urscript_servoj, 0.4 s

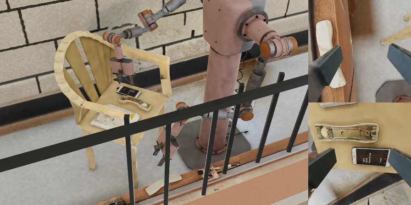R joints 147 -82 -124 -54 42 105 -18, 517 -220 184, -10 12 -99, 65 -74 -16, 77. L joints -94 -94 109 -92 10 72 -15, 542 320 93, 44 -2 -90, -8 -100 -1, 66. Camera 1052 1472 1625, -29 -68 -67, -92 39 0
servoj([2.5600, -1.4240, -2.1641, -0.9419, 0.7254, 1.8290, -0.3097]) # right
rq_move(3) # right
servoj([-1.6438, -1.6417, 1.9008, -1.6098, 0.1680, 1.2651, -0.2639]) # left
rq_move(39) # left

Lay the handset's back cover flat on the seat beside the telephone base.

rq_move(0) # right
servoj([-1.6649, -1.6266, 1.6933, -1.6030, 0.1393, 1.3282, -0.2608]) # left
rq_move(40) # left
